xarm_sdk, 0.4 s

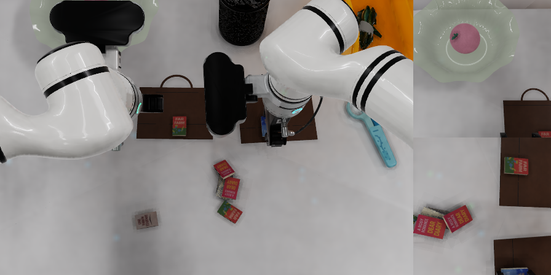R 420 -109 26, 15 0 -99, 99 1 15, 31. L 433 91 84, 39 -2 -92, -5 -100 0, 28. Camera 99 0 785, 37 -1 -93, -3 -100 0
right.set_servo_cartesian([420.1, -109.1, 25.6, 171.1, 0.4, 90.8])
right.set_gripper_position(421)
left.set_servo_cartesian([433.0, 90.6, 84.0, -180.0, -23.3, -2.8])
left.set_gripper_position(382)

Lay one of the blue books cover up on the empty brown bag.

right.set_servo_cartesian([419.6, -107.6, 18.8, 171.0, 0.3, 91.3])
right.set_gripper_position(347)
left.set_servo_cartesian([433.0, 90.5, 84.0, -180.0, -23.3, -2.8])
left.set_gripper_position(375)
